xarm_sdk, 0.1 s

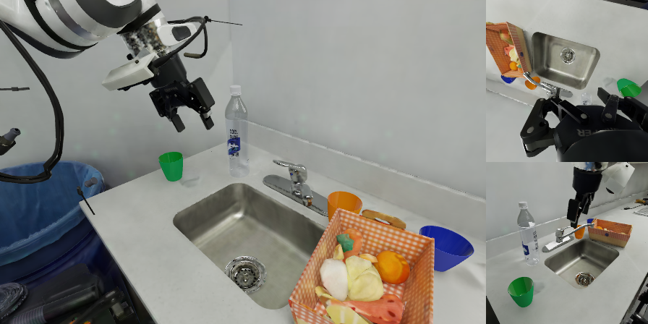R 483 118 402, 26 -19 -95, -23 94 -25, 88. Camera 193 -345 614, 60 64 -49, 72 -69 -3
arm.set_servo_cartesian([483.2, 118.3, 401.9, -165.1, 11.8, -163.1])
arm.set_gripper_position(848)

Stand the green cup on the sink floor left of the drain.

arm.set_servo_cartesian([487.5, 143.8, 391.5, -166.7, 10.8, -160.2])
